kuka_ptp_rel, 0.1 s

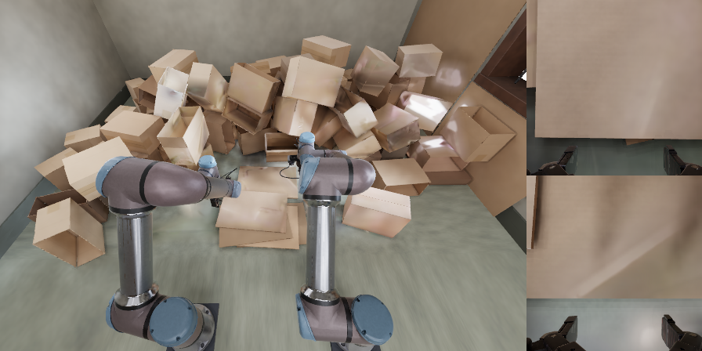R joints 86 -37 72 -125 -89 90, 768 -201 42, 0 0 -100, 100 -5 0, 87. L joints 77 -54 106 -142 -91 -96, 605 278 44, 0 0 -100, -99 11 0, 88. Camera -100 6 1046, 66 2 -75, -1 -100 -3

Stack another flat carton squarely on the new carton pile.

; hold
